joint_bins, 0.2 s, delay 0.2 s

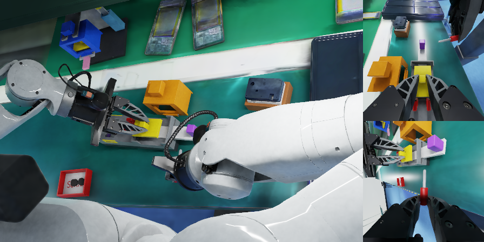R joints -16 -44 -28 -134 146 -9 -25, 184 76 86, 4 72 -69, -3 -69 -72, 15. L joints 41 -10 -17 -111 -29 9 -56, 300 187 82, -3 -60 -80, -100 5 0, 14. Camera 19 -339 817, 32 48 -82, 17 -88 -45

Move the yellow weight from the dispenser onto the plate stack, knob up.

128 128 128 128 128 128 128 0 125 130 126 126 126 131 125 0
